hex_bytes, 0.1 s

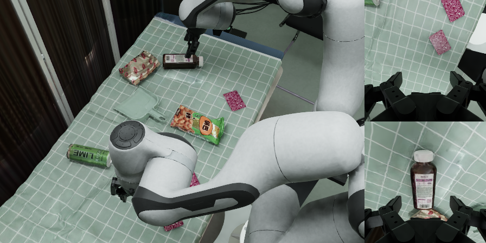R 18 1080 1073, -31 95 0, 2 0 -100, 85. L -106 960 398, 0 100 0, 99 0 -13, 85. Camera 1183, 0 83 56, 100 0 0

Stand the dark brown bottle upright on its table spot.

7FF7EC881800800800000800800800800800800000
